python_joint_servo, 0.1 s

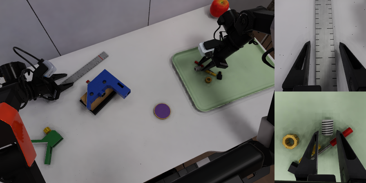R joints -10 122 -87 53 30 -89, 365 -306 24, 9 49 -87, 98 -19 -1, 25. L joints -2 141 -107 24 -51 55, 522 191 19, 29 -77 -57, -94 -35 -1, 43. Camera 91 90 687, 38 -17 -91, -40 -92 0
right.servo_j([-0.180, 2.131, -1.516, 0.926, 0.532, -1.561])
right.gripper.move(0.025)
left.servo_j([-0.031, 2.453, -1.872, 0.427, -0.888, 0.955])
left.gripper.move(0.043)

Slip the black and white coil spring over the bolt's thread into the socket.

right.servo_j([-0.171, 2.139, -1.498, 0.906, 0.530, -1.551])
left.servo_j([-0.042, 2.463, -1.860, 0.407, -0.874, 0.942])
left.gripper.move(0.044)
